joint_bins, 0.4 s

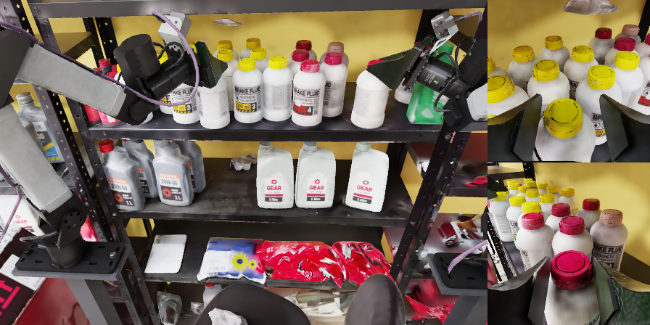R joints 5 90 34 81 -47 19, 370 -234 155, 55 79 28, 82 -57 -2, 47. L joints -34 82 38 55 0 1, 372 149 166, 81 -55 19, -56 -83 -1, 66. Camera -411 2 450, 80 9 -59, 8 -100 -4

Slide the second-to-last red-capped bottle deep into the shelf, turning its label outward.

128 127 128 128 127 128 88 128 129 128 129 127 127 193
